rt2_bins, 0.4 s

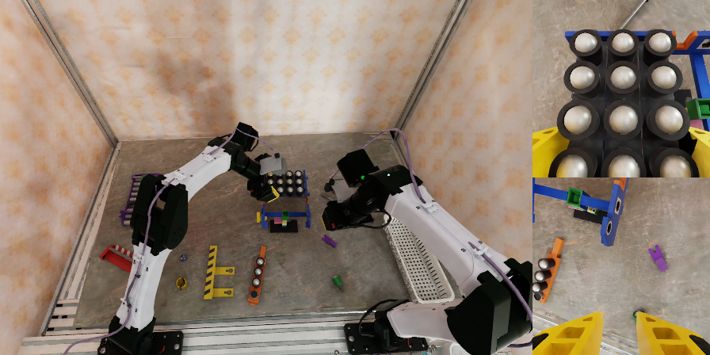R 241 -189 182, 18 23 -96, 23 -95 -19, 24. L 423 -48 123, 2 -71 -70, -100 3 -6, 83. Camera -119 16 833, 62 -4 -78, -5 -100 2

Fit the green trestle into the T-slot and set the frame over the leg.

0 128 128 128 128 128 128 190 127 128 121 128 128 128 140
